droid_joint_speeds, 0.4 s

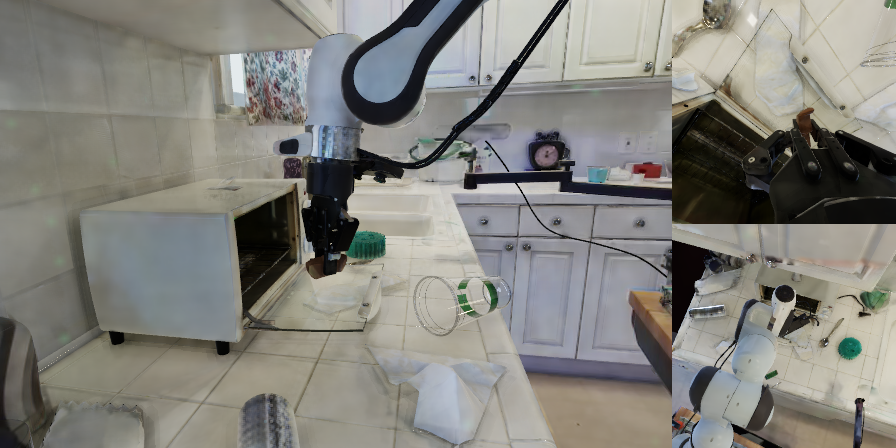R joints -17 30 18 -111 -6 143 -49, 640 16 87, 6 8 -99, -79 61 0, 26. Camera 420 588 301, 32 -92 -23, -95 -32 -3

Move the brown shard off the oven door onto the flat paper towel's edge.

[0.00, 0.00, 0.00, -0.01, 0.00, 0.01, 0.00, 1.00]
